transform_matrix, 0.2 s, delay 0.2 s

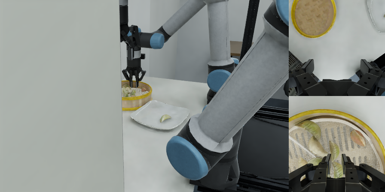R 466 -212 84, 0 0 -100, -99 -10 0, 21. L 327 304 365, -1 2 -100, -65 -76 -1, 85. Camera 25 957 557, 29 -87 -40, -95 -31 1
right matrix: 0.102 -0.995 -0.004 0.466 -0.995 -0.102 -0.001 -0.212 0.000 0.004 -1.000 0.084; gripper: 0.021
left matrix: 0.757 -0.654 -0.005 0.327 -0.654 -0.756 0.016 0.304 -0.014 -0.009 -1.000 0.365; gripper: 0.085

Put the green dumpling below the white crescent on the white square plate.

right matrix: 0.105 -0.994 -0.007 0.470 -0.995 -0.105 0.002 -0.212 -0.002 0.006 -1.000 0.058
left matrix: 0.757 -0.654 -0.005 0.327 -0.654 -0.756 0.016 0.304 -0.015 -0.009 -1.000 0.365
